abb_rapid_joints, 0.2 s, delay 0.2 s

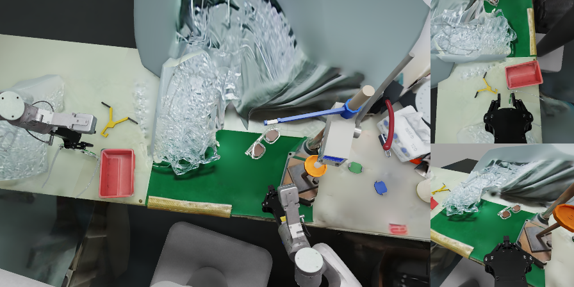R joints 5 51 -49 -125 50 27 -29, 372 -86 84, 70 42 -58, 52 -85 2, 0. L joints -6 95 21 -88 -29 0 -71, 350 449 144, 14 -37 -92, -98 -19 -7, 32. Camera 195 28 1003, 27 8 -96, 30 -96 0
T_ROB_R: MoveAbsJ [4.5,50.5,-49.4,-125.5,50.3,27.0,-29.3], vmax, fine, tool0;
T_ROB_R: g_MoveTo 0.0;
T_ROB_L: MoveAbsJ [-6.5,94.9,21.0,-88.0,-28.8,0.0,-71.0], vmax, fine, tool0;
T_ROB_L: g_MoveTo 31.6;

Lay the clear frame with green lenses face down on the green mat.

T_ROB_L: MoveAbsJ [-15.6,84.8,27.2,-70.7,-12.4,-14.1,-79.7], vmax, fine, tool0;
T_ROB_L: g_MoveTo 32.1;
